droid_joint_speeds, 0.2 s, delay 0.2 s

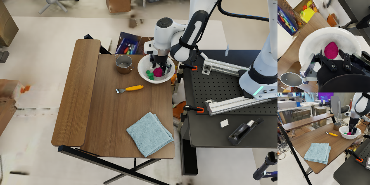R joints -19 29 5 -136 -11 166 -51, 476 -101 34, 0 0 -100, -72 69 0, 73. Camera 546 689 1057, 3 -53 -85, -100 -6 0

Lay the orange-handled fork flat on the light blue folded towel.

[-0.08, -0.37, 0.15, -0.05, 0.08, -0.34, 0.05, 0.18]
